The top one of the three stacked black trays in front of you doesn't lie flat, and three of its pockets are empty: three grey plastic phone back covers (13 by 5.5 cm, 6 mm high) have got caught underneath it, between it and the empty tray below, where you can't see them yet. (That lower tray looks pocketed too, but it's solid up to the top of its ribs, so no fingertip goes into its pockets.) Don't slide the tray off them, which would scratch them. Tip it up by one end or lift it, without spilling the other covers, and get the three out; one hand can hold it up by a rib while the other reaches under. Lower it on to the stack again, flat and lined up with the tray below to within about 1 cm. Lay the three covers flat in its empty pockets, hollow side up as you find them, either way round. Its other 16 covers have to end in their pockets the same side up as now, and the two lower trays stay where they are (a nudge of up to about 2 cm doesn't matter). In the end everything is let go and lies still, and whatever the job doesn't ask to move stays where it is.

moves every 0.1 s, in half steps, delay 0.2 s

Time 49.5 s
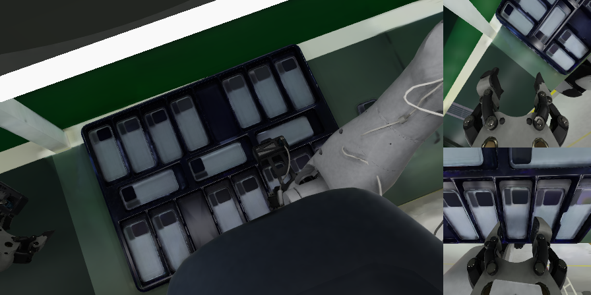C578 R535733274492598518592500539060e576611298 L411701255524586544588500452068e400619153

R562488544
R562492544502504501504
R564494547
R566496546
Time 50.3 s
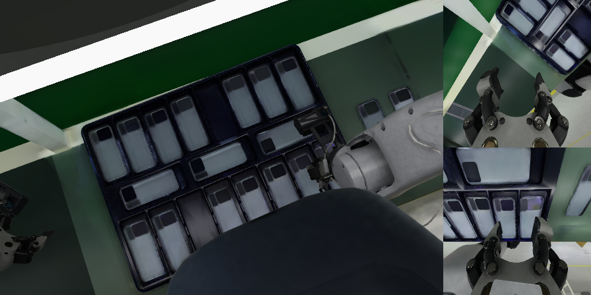C578 R554730288492598519592500539064e593598291 L411701255524586544588500452068e400619153

R541498532
R539498532e527492484
R548498537e532490482
R564498547
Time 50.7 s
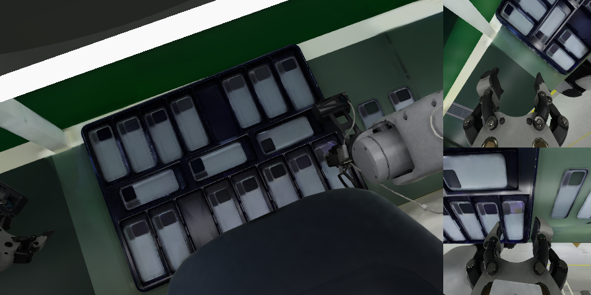C578 R564730294492598519592500539064e597594288 L411701255524586544588500452068e400619153

R539498532
R540498530503504499506
R549498535502502501506
R565498548
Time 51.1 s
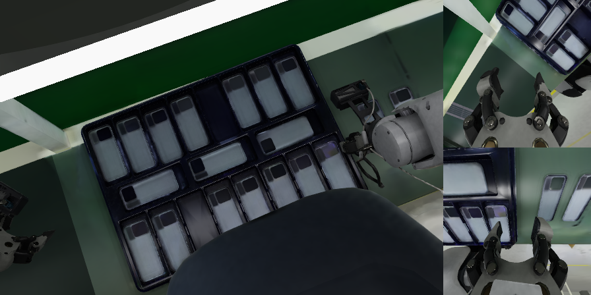C578 R573730301492598519592500538066e602592285 L411701255524586544588500452068e400619153

R540498530
R540504530e524506494
R547510534500502500500e527514495
R558512541
